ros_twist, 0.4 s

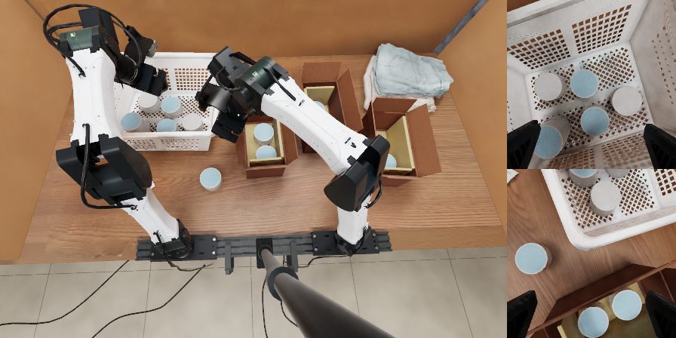R 320 96 221, 20 36 -91, 93 -38 6, 90. L 448 317 232, 43 -12 -90, -36 -93 -5, 90. Camera -27 33 790, 34 -1 -94, -3 -100 0

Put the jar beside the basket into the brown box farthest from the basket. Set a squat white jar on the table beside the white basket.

right_twist: {linear: {x: -0.113, y: 0.088, z: -0.026}, angular: {x: 0.07, y: 0.08, z: -0.20}}
right_gripper: {position: 0.091}
left_twist: {linear: {x: -0.032, y: 0.133, z: -0.028}, angular: {x: -0.01, y: 0.00, z: 0.48}}
left_gripper: {position: 0.091}
